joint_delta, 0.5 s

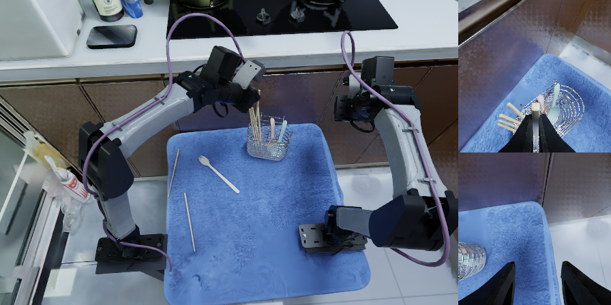R joints -8 67 70 -57 0 0, 298 -350 254, 58 -8 -81, -13 -99 0, 35. L joints -46 106 101 -33 12 -1, 347 -93 282, 39 -70 -60, -80 -58 14, 4. Camera -186 10 840, 53 -2 -85, -6 -100 -1

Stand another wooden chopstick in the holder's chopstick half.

R500500500500500500501 L481469266771483495496
